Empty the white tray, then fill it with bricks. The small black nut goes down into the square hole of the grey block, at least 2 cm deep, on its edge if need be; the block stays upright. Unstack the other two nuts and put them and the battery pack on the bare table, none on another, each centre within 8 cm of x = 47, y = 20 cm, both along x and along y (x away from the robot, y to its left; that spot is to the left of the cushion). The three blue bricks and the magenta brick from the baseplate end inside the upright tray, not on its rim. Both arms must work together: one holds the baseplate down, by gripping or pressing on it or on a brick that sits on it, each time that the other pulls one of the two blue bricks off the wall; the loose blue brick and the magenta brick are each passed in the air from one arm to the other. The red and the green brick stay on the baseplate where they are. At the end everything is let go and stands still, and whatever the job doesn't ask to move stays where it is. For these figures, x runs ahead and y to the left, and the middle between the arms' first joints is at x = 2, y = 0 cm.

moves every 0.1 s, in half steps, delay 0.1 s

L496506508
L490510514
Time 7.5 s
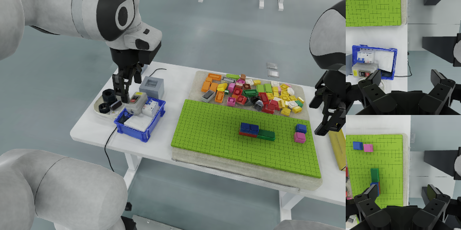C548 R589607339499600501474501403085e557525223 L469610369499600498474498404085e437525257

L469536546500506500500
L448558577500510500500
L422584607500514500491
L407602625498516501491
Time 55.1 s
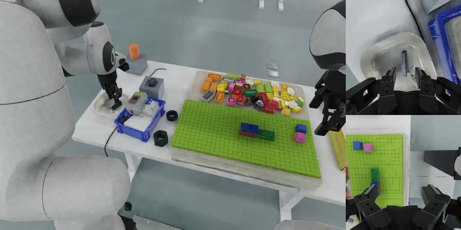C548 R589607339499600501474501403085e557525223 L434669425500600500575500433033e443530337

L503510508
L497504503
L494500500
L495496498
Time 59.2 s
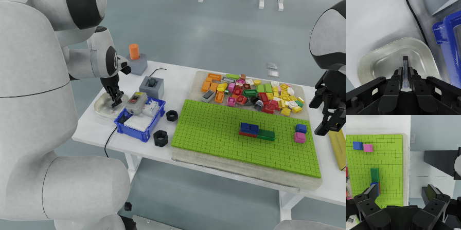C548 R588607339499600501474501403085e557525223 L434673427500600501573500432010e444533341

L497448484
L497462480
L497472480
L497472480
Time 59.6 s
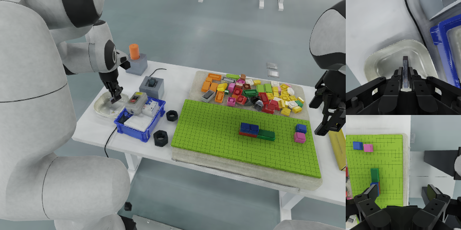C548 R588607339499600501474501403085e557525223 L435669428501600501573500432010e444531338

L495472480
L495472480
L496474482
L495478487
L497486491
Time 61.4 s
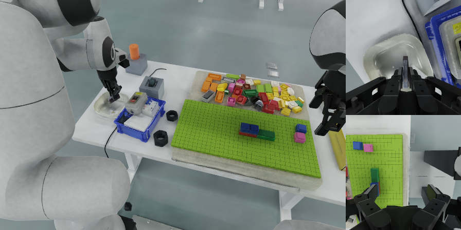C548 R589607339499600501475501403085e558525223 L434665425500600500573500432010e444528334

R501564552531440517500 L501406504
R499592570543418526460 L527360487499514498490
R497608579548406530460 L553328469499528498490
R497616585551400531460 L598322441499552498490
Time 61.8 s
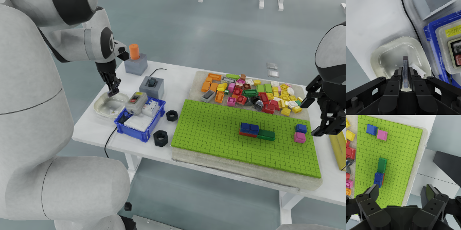C548 R589615346489598515504515401077e565524225 L435655426499600499572500431010e445526328

R501618589552398529460 L634328421501574497490
R504618594554394528460e614470674 L657372402501588497490
R508612590551402525460e582476698 L663416390502594499490
R516592583544416517460e547480695 L611460409500568500490
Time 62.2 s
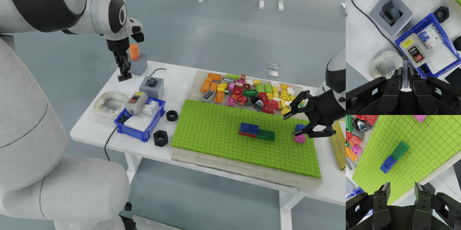C548 R587630354462589526541541419038e580521237 L455631419500600500546500411010e447519311

R524588583541422514467e497484727 L605494411500570500490
R530574581538432506476e455490722 L559506438497550499490
R532572576534432505486e390506761 L581514432499560498490
R533562573532440502500 L559508450501546497490
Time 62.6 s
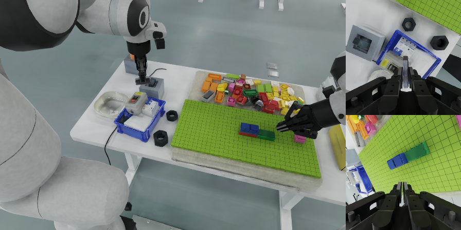C548 R585641362442577527558562447003e585519260 L472629409499600499517499401010e449517302

R532574569529444499500 L586528441501556497490
R528592564525448498500 L608548432503566497490
R524586547516460497500 L600572434502562495490
R523572530507474496499 L584590444502552495490
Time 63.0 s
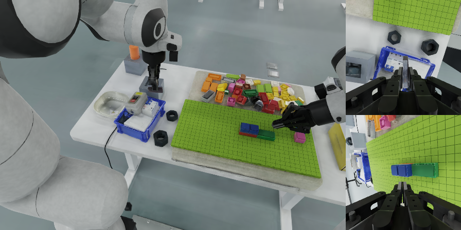C548 R587648370432570523565571474002e571522288 L485634401498600499490499400010e451517302

R520546521502486495499 L545600466501534496490
R515520518503492497499 L516604486501520496490
R510502518 L501604497499512496490
R508498516 L497604503499508498490
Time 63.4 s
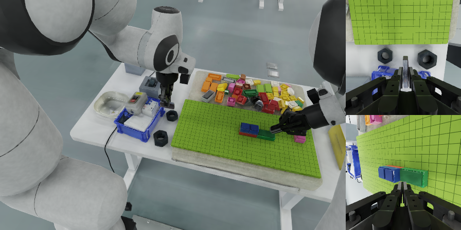C548 R589656371433572517569570479002e566529301 L493647395499600500475499403010e454518306

R506498513 L498604505501508497490
R506500511 L496604506501506497490
R506502511 L496602506
R504504507 L495600504
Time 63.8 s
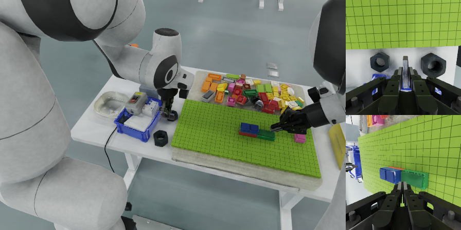C548 R589655372432571518569570481002e566529302 L494662395499600499473499404010e457521317

R503504503 L498586505
R501504502 L498572505
L500546506
L503526508
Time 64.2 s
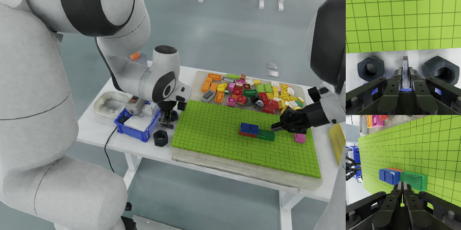C548 R590656373432571518569570482002e566530303 L493675394499600499472499404010e459526327

L504510511
L504502511
L503502509
L503502509
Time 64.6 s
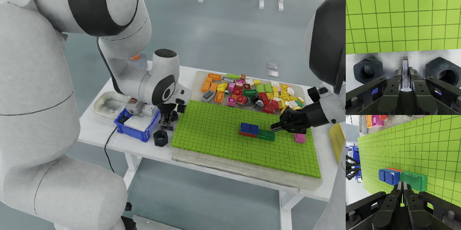C548 R590656373432571518569570482002e566530303 L493677394499600499472499404010e460527329

L503502509502500499516
L503502509502500499516
L503502508502500499516
L502502506502500499507
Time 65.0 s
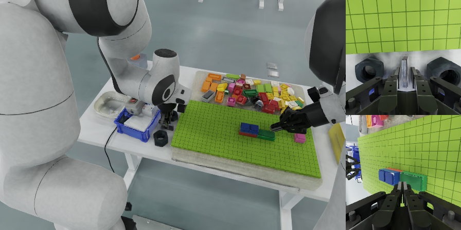C548 R590656373432571518569570482002e566530303 L493677395500600499472499404022e460527329

hold
hold
hold
hold
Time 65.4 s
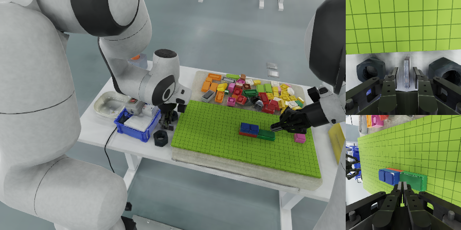C548 R590656373432571518569570482002e566530303 L493678396500600500472500404025e460527329

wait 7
R500504500 L499490498
R500508500 L499482498
R502520499501498502499 L499440498
R502532499 L499400498
R502538499 L508362491
R503544497 L516338486
R501544497 L557362470
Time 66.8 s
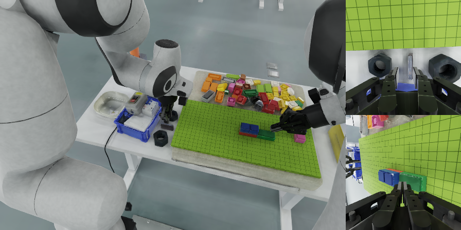C548 R590657373431570519568571482002e566531304 L494667398499600501472501404025e459524323

R502544499 L595394457
R502542499 L639438444495498498524
R502540499 L667472439493496498524
R503534501 L678490439493496498521
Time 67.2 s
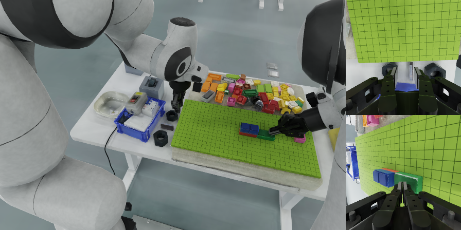C548 R589661372431570519568571482002e566532307 L508651395499600503472503404033e458520312

R504530501 L681498447491496499512
R505524502 L679502454491496499500
R503524503 L677504463492496501500
R503524503 L674506466494496502500
